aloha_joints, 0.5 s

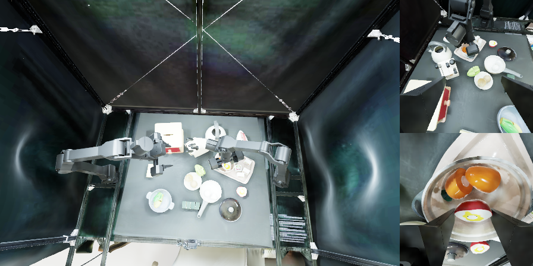R joints -1 109 75 -65 -9 50, 76 -168 47, -20 -10 -98, 34 -94 2, 49. L joints -1 71 76 -46 -1 1, 52 115 285, 12 -73 -67, -99 -15 -2, 86. Camera -226 -29 1226, 39 1 -92, 2 -100 0
[-0.020, 1.246, 1.318, -0.811, -0.014, 0.012, 1.00, -0.012, 1.903, 1.312, -1.138, -0.157, 0.871, 0.56]

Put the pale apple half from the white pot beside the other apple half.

[-0.020, 1.245, 1.318, -0.811, -0.015, 0.012, 1.00, 0.082, 1.665, 1.347, -1.431, -0.139, 0.751, 0.06]
